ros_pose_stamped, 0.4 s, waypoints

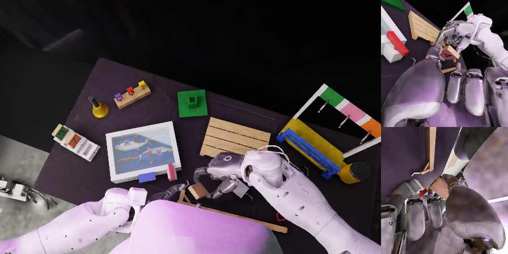R 308 18 111, -55 29 -78, -59 -80 13, 42, tips -54 -69 198, -52 -122 198, -27 -77 97, -7 -80 91, 11 -88 81. L 265 58 157, 82 -57 4, -57 -82 8, 62, tips -56 59 196, -55 132 197, -27 77 97, -6 80 92, 12 87 83. Camera 179 28 1032, 32 10 -94, 28 -96 0
right_pose: {position: {x: 0.3077, y: 0.0177, z: 0.1113}, orientation: {x: -0.890, y: 0.316, z: 0.327, w: 0.046}}
right_gripper: {position: 0.0418}
right_thumb: {thumb_x: -0.0541, thumb_y: -0.0686, thumb_z: 0.1975}
right_index: {index_x: -0.0516, index_y: -0.1220, index_z: 0.1982}
right_middle: {middle_x: -0.0271, middle_y: -0.0773, middle_z: 0.0965}
right_ring: {ring_x: -0.0066, ring_y: -0.0800, ring_z: 0.0911}
right_little: {little_x: 0.0110, little_y: -0.0880, little_z: 0.0809}
left_pose: {position: {x: 0.2647, y: 0.0576, z: 0.1574}, orientation: {x: 0.669, y: -0.180, z: 0.679, w: 0.244}}
left_gripper: {position: 0.0619}
left_thumb: {thumb_x: -0.0564, thumb_y: 0.0594, thumb_z: 0.1964}
left_index: {index_x: -0.0550, index_y: 0.1316, index_z: 0.1970}
left_middle: {middle_x: -0.0273, middle_y: 0.0771, middle_z: 0.0971}
left_ring: {ring_x: -0.0064, ring_y: 0.0802, ring_z: 0.0922}
left_little: {little_x: 0.0120, little_y: 0.0873, little_z: 0.0831}

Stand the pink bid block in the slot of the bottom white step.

right_pose: {position: {x: 0.3076, y: 0.0176, z: 0.1113}, orientation: {x: -0.890, y: 0.315, z: 0.327, w: 0.046}}
right_gripper: {position: 0.0000}
right_thumb: {thumb_x: -0.0541, thumb_y: -0.0685, thumb_z: 0.1976}
left_pose: {position: {x: 0.2790, y: 0.0473, z: 0.1579}, orientation: {x: 0.670, y: -0.180, z: 0.678, w: 0.245}}
left_gripper: {position: 0.0645}
left_thumb: {thumb_x: -0.0562, thumb_y: 0.0597, thumb_z: 0.1964}
left_index: {index_x: -0.0548, index_y: 0.1311, index_z: 0.1970}
